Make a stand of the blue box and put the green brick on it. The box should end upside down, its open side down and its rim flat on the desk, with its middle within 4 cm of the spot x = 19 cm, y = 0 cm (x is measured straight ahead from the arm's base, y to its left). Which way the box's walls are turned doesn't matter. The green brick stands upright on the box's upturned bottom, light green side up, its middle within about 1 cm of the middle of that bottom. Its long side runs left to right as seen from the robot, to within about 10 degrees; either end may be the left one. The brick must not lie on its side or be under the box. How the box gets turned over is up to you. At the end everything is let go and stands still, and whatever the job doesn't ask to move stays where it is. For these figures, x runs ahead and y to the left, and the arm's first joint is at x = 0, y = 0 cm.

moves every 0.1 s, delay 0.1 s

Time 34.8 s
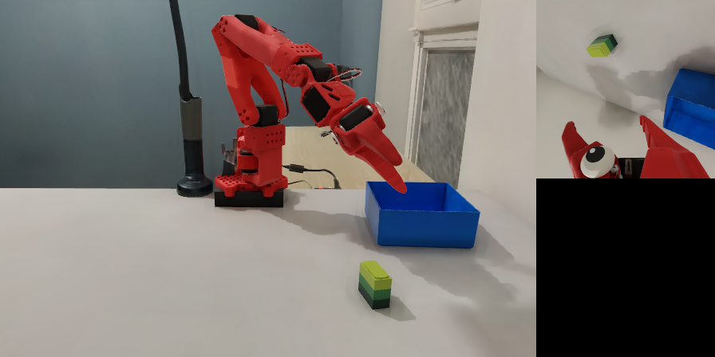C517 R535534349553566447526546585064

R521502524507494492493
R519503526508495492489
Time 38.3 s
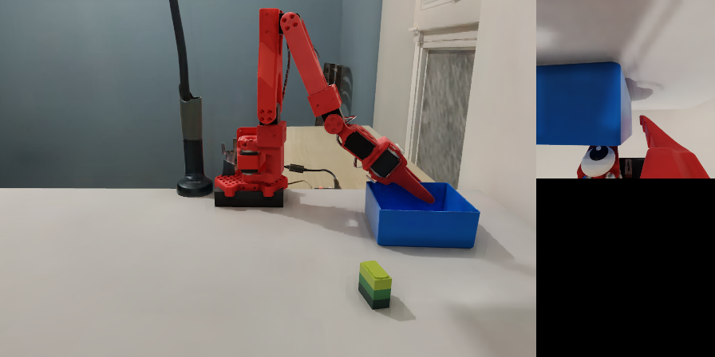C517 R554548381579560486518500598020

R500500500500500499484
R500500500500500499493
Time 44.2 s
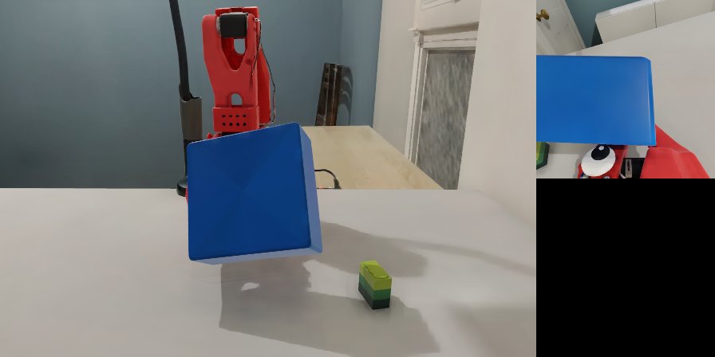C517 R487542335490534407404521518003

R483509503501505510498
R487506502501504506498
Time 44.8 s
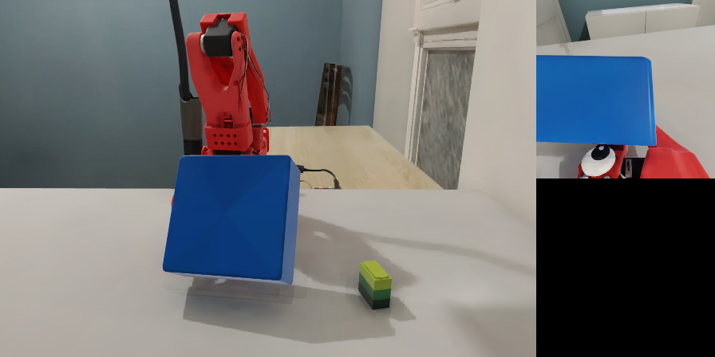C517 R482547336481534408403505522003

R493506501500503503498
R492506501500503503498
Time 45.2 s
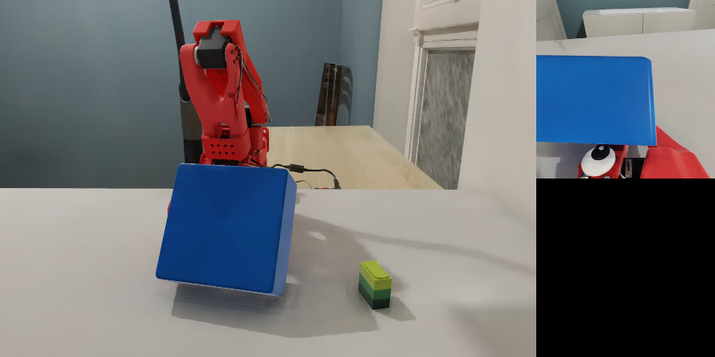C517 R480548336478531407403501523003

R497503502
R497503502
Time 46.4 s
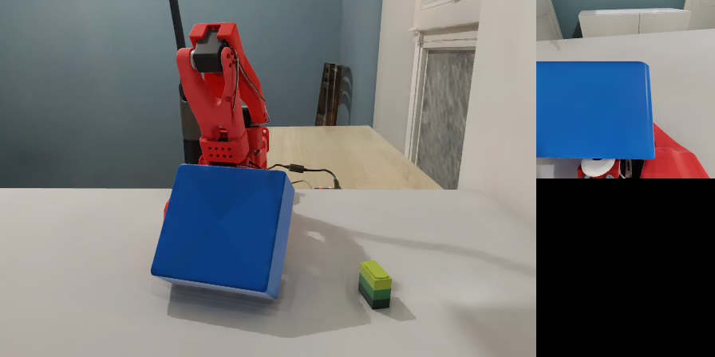C517 R479549336477532408403501525016

hold
R501498499
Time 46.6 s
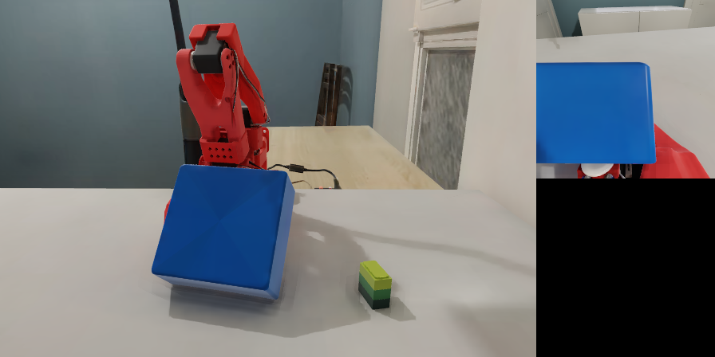C517 R479549337477533408403501525017

hold
R501501507507500498521
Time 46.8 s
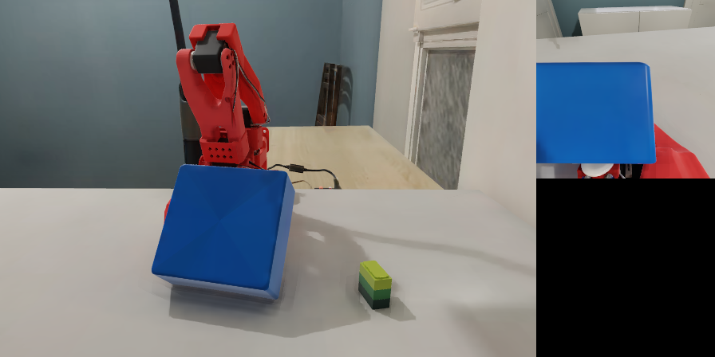C517 R479549337477533408403501525017

R502504515516501496521
R503503517518501495525
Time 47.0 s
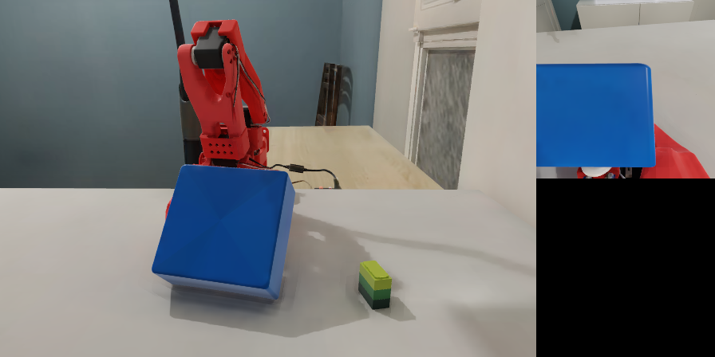C517 R479550338477541412403501525030

R503501516516501495514
R504501517516501495513
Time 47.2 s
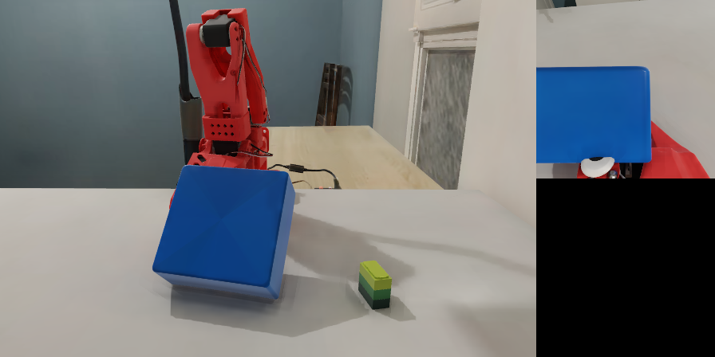C517 R480551342479554419403501526044

R504502517517501495507
R504501517516500495506
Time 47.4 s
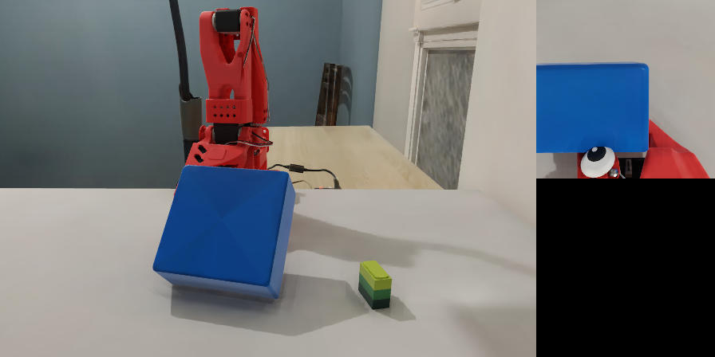C517 R481552346481566427403501526052

R504499518515501496500
R504499518512500496500
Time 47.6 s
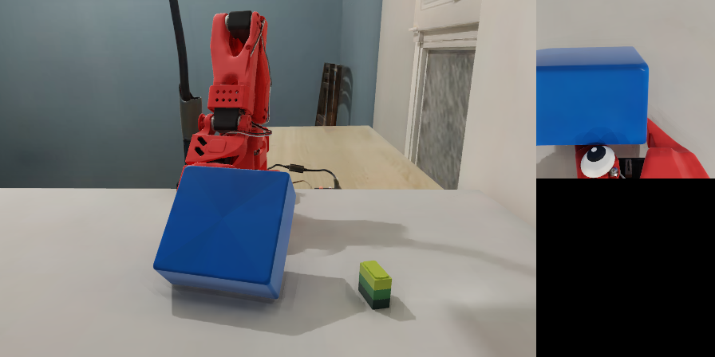C517 R482553350484576437404501526055

R505499517510500497500
R505499516510500497500
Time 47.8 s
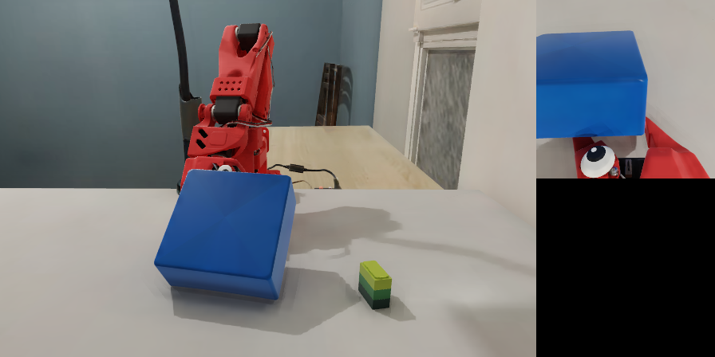C517 R483553354486582445404502527056

R504499516511500497500
R504497516511500497500
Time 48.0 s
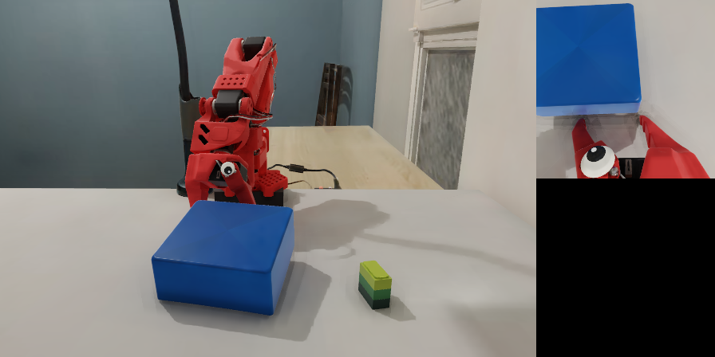C517 R484553359489588453404502527056

R504496516511500496500
R502486509506500498500
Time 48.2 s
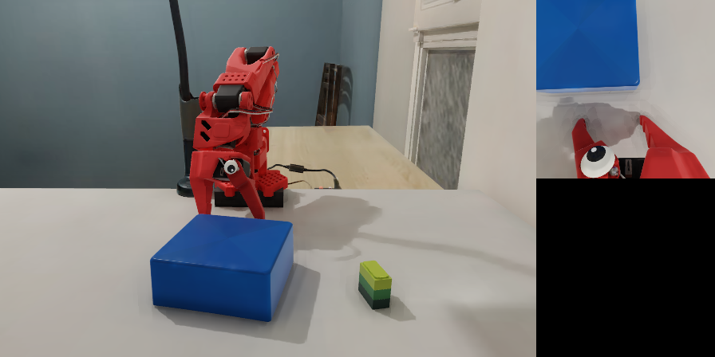C517 R486554363491592463404502527056

R501478505503500499500
R499467498500500500488
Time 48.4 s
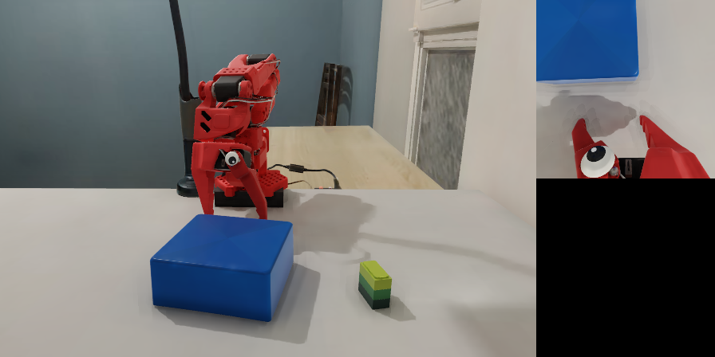C517 R486550365493595468404502527056

R498461494499500500488
R499476495499500500492
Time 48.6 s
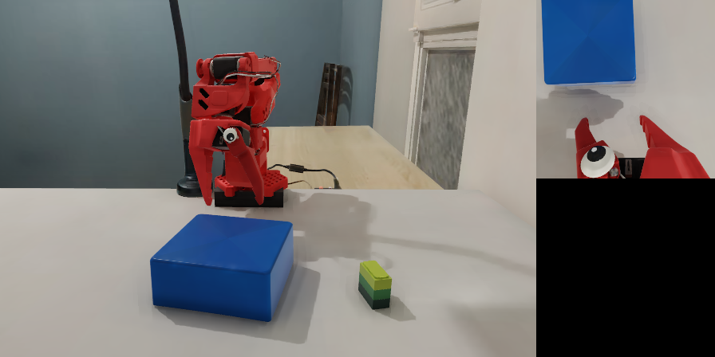C517 R486543364493594467404502527049

R501494499
hold
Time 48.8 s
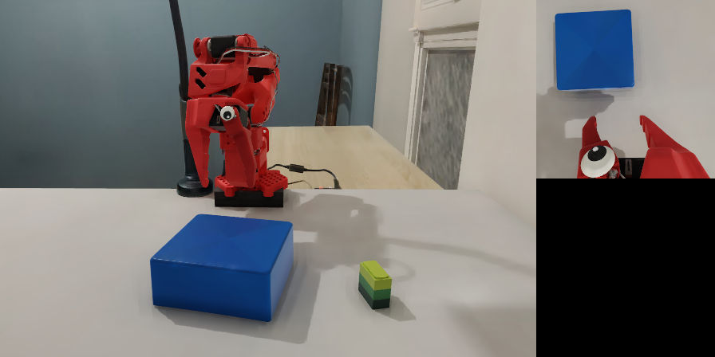C517 R485539363492594465404502527045

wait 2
R506499486502495498500
R512498473505491498500
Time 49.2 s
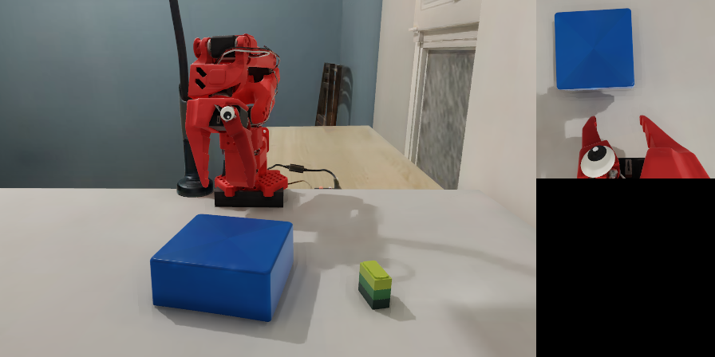C517 R486539363493594467404502526045

R513497472505490498500
R516499474505491498495
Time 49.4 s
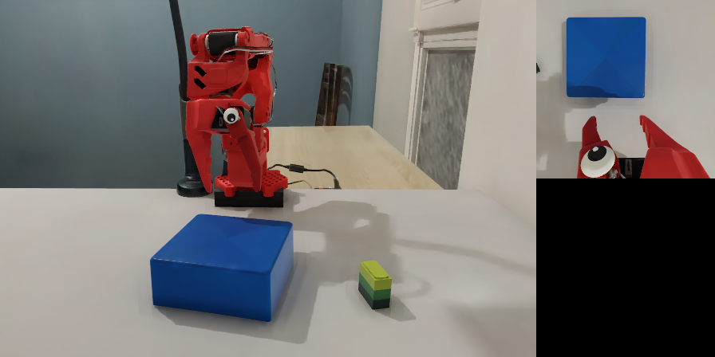C517 R488538356497596472402503519045

R521500472505490498495
R524500470505489499500
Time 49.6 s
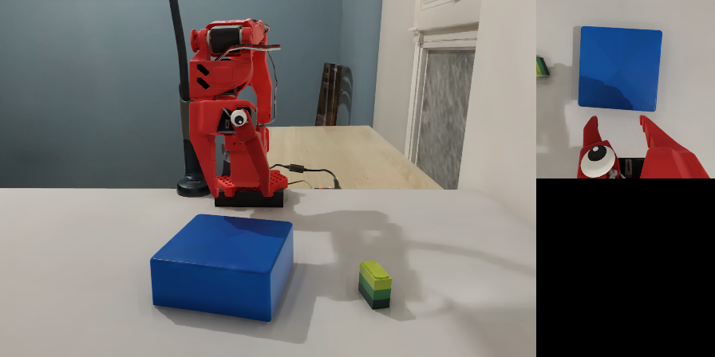C517 R491538352499597475401503514042

R527500473505490499500
R530501476506490500500
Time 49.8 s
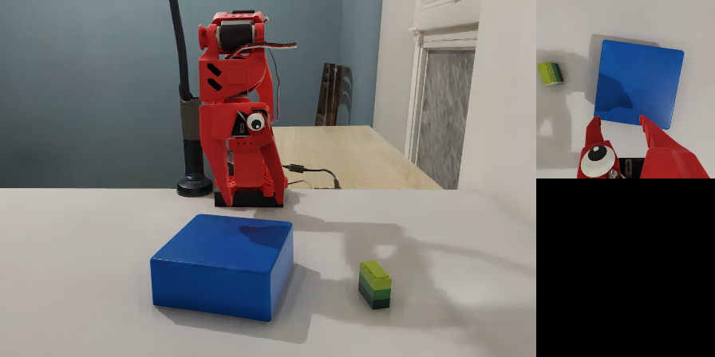C517 R496538346502597477400503507040

R530501478506490500500
R519501487503494500500
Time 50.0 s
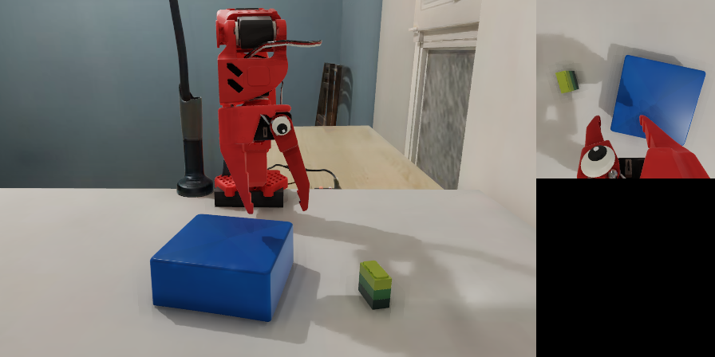C517 R503538339503598482400503499040

R521503490503494500495
R527504488504493501495
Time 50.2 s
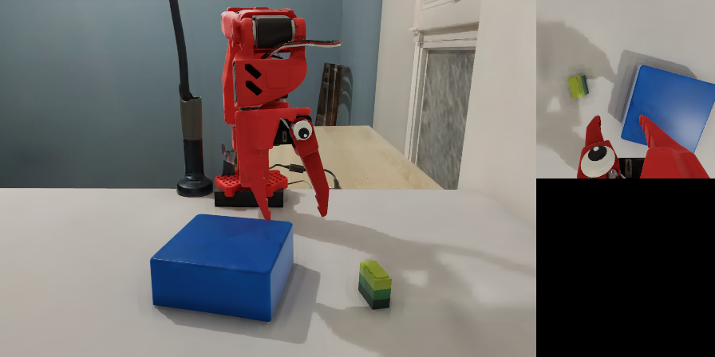C517 R505538338504599484400503497039

R530505487504492501500
R521503491503495501500
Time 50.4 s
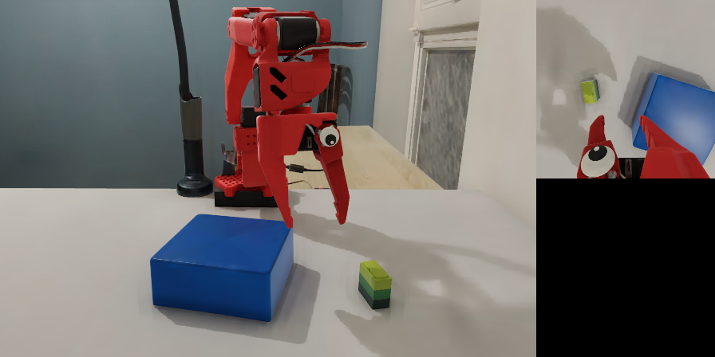C517 R512539335504599488401503490036

R517505495502496500500
R516508497502497500500
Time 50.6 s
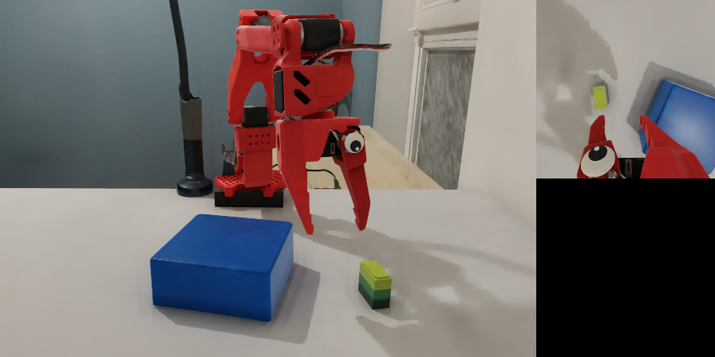C517 R514540333504599489401503488036

R515508498502497501500
R512506498501497500500
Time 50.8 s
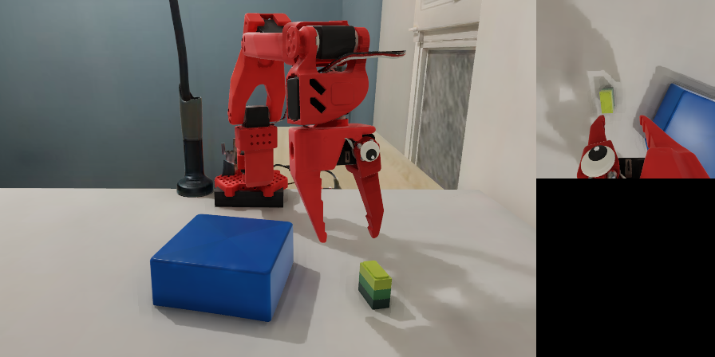C517 R517541333504599490401502487036

R509504498
R509503499501498500500
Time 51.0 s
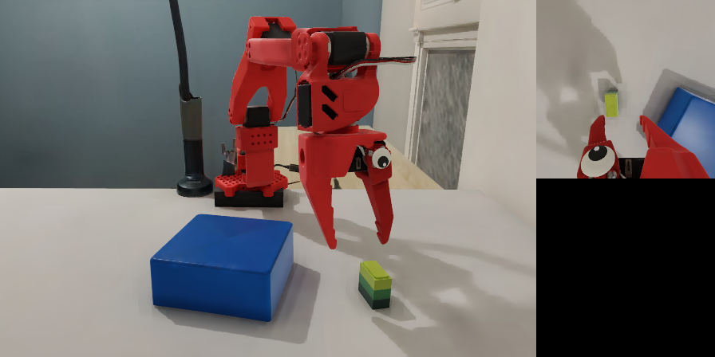C517 R518542332504599490401502485036

R509504499
R509504499501498500500
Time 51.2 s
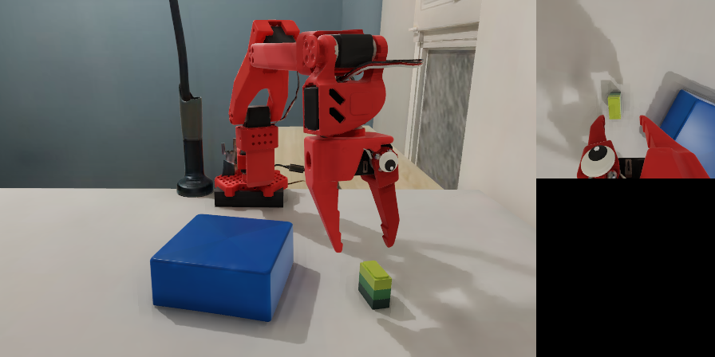C517 R520543332504600491401502484036

R509504499
R507503500
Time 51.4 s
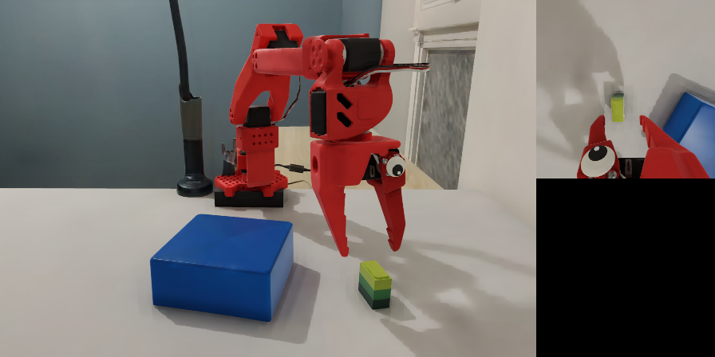C517 R521543331504600491401502483036

R504501501
R503500501
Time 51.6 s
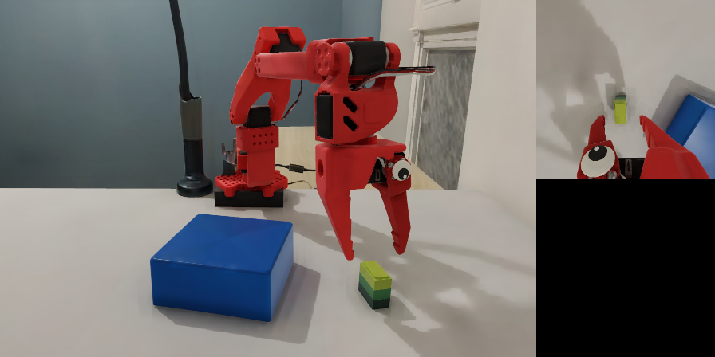C517 R522544331504600492402502483036

R503500502
R503500501
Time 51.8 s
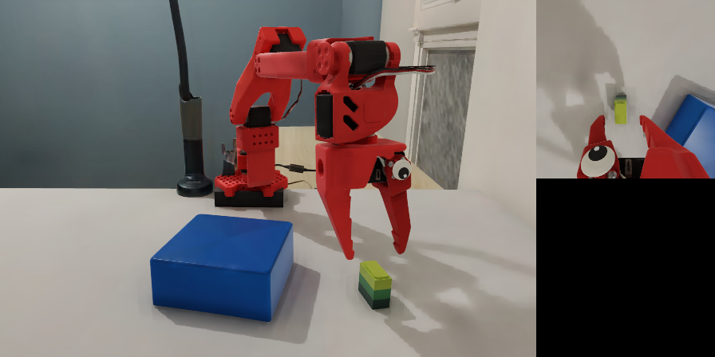C517 R522544331504600491402502483036

R503500501
R502500501
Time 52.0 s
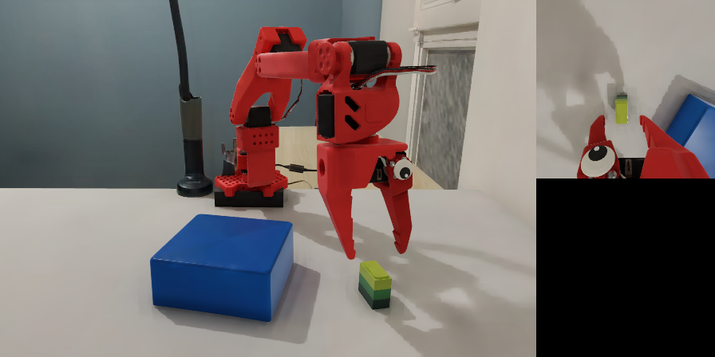C517 R522544331504600492402502483036

hold
hold
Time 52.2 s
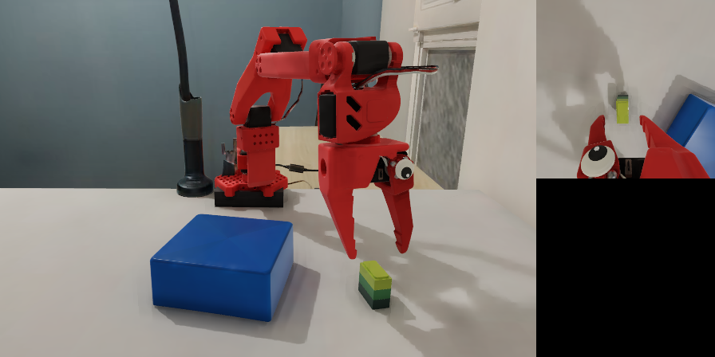C517 R522544331504600492402502483036

R502510502502499501500
R502520502503498501500
R502522502502498501500
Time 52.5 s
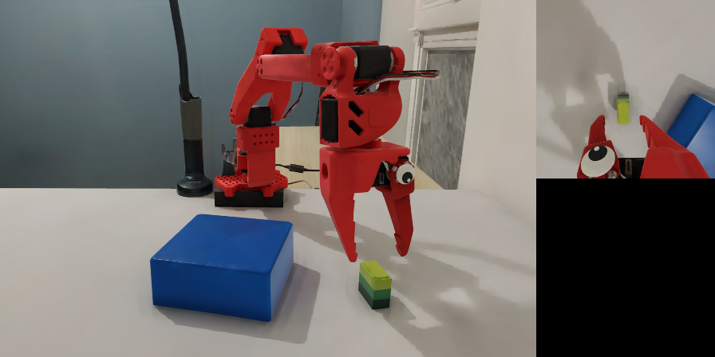C517 R523546332503600493402502482036

R500518502502499501500
R500510501502499501465
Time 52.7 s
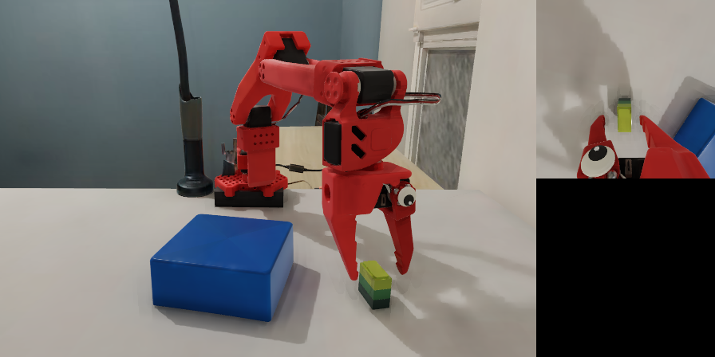C517 R523550332502600494402501481036

R500504501501500500465
R500501500500499500477
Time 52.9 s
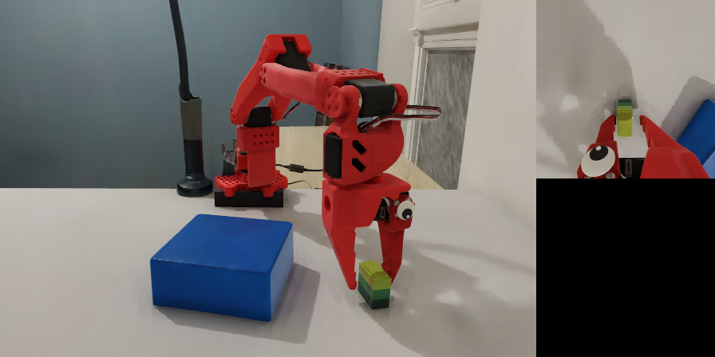C517 R523552332501600496402501481019

R501500499500499500486
R500500499500500500486
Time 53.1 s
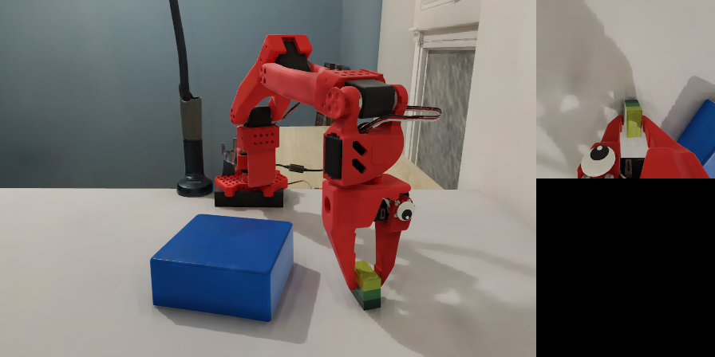C517 R523552332502600496402501481015

R500501500500500500486
R500488501
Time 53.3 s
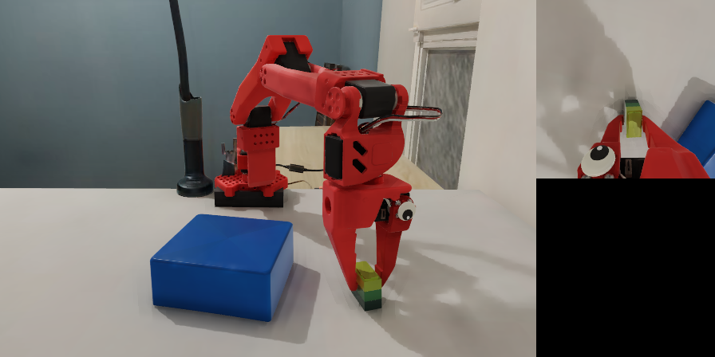C517 R523552332502600496402501481015

R500476501
R497467506498500499490
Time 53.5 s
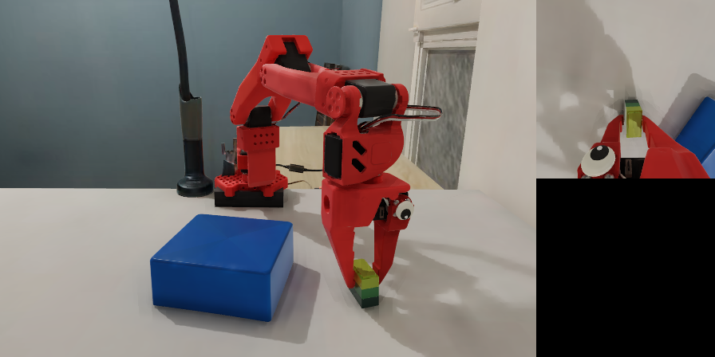C517 R522551333500600498402500481015

R496461509494499497490
R497476507496500498490
